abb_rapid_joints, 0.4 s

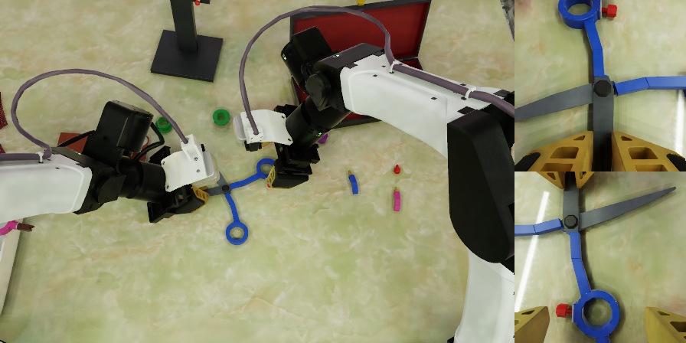R joints 28 119 84 -46 -29 -72, 335 -46 37, -11 48 -87, 98 20 -1, 64. L joints -27 102 43 0 34 42, 286 66 15, 14 -69 -71, -98 -22 2, 12. Camera 2 3 707, 42 -4 -91, -2 -100 4
T_ROB_R: MoveAbsJ [27.5,119.4,84.0,-46.2,-28.6,-72.1], vmax, fine, tool0;
T_ROB_R: g_MoveTo 63.8;
T_ROB_L: MoveAbsJ [-26.6,102.0,42.9,0.1,34.1,42.4], vmax, fine, tool0;
T_ROB_L: g_MoveTo 12.4;

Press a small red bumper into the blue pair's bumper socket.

T_ROB_R: MoveAbsJ [27.7,119.0,80.0,-42.5,-28.2,-72.0], vmax, fine, tool0;
T_ROB_R: g_MoveTo 65.0;
T_ROB_L: g_MoveTo 0.0;
